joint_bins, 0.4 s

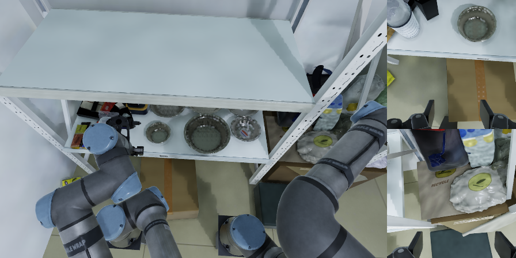R joints -138 -88 -94 -71 110 -35, 334 -682 355, 43 4 -90, -15 -98 -11, 87. L joints -57 -31 -128 -94 85 28, 234 209 299, 30 8 -95, 7 -100 -6, 59. Camera -88 -47 1029, 52 2 -85, 6 -100 2

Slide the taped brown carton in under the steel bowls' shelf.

124 124 128 127 128 129 255 99 127 119 139 141 97 149
